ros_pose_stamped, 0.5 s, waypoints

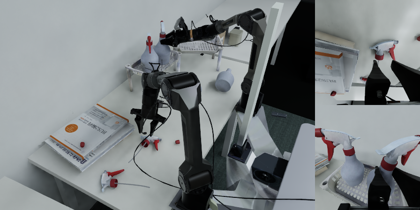R 476 -320 239, 92 29 -27, 32 -94 8, 34. L 285 135 71, 1 22 -97, -99 -14 -4, 39. Camera -174 795 834, 41 -67 -62, -85 -52 0
right_pose: {position: {x: 0.4758, y: -0.3197, z: 0.2392}, orientation: {x: -0.783, y: -0.154, z: -0.599, w: 0.067}}
right_gripper: {position: 0.0337}
left_pose: {position: {x: 0.2846, y: 0.1353, z: 0.0715}, orientation: {x: -0.753, y: 0.649, z: 0.069, w: 0.089}}
left_gripper: {position: 0.0392}

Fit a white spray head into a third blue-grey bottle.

right_pose: {position: {x: 0.4752, y: -0.3200, z: 0.2399}, orientation: {x: -0.783, y: -0.153, z: -0.599, w: 0.068}}
right_gripper: {position: 0.0391}
left_pose: {position: {x: 0.2849, y: 0.1353, z: 0.0705}, orientation: {x: -0.755, y: 0.646, z: 0.069, w: 0.087}}
left_gripper: {position: 0.0389}
